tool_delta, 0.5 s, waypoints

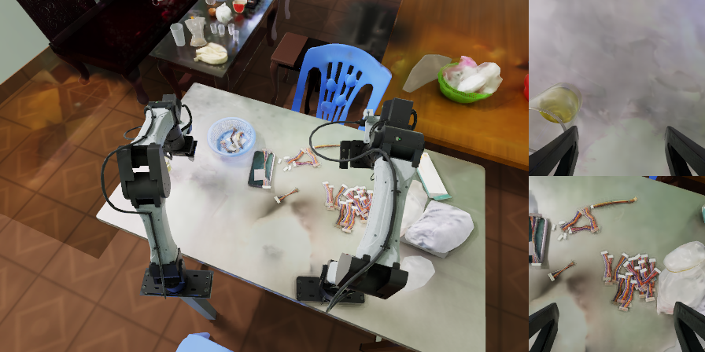R 262 645 448, 3 87 49, 100 -1 -6, 97. L -282 869 606, -2 100 6, 100 2 -6, 73. Camera 956, 1 85 52, 100 -1 0

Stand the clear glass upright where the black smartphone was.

R500500500500500500501 L497445481497508505509
